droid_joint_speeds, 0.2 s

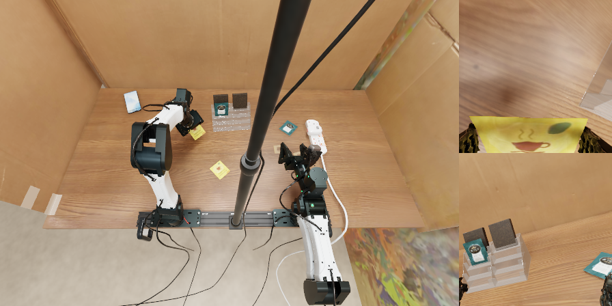R joints 0 2 1 0 -9 20, 242 -220 202, 99 15 -3, 13 -93 -35, 86. L joints -5 105 73 -36 5 -40, 414 204 97, 36 -11 -93, 51 -81 30, 64. Camera -170 41 899, 48 -1 -88, -1 -100 1

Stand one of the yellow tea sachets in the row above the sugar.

[0.00, 0.00, 0.00, 0.00, 0.00, 0.00, 0.00, -0.75, 0.05, -0.15, 1.07, -0.86, 0.33, 0.30]
